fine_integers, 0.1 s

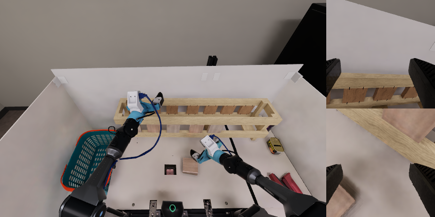R 328 -132 268, 68 33 -66, 57 -80 18, 94. L 469 140 539, 95 -30 -10, -26 -93 27, 94. Camera -49 71 1009, 67 1 -74, -1 -100 -2
32810,-13199,26830,-26128,-9441,-12568,9365,46864,14010,53853,20857,-266,18021,9390

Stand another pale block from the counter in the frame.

31731,-11085,26735,-25915,-12333,-10626,9478,46869,14016,53844,20859,-263,18024,9480
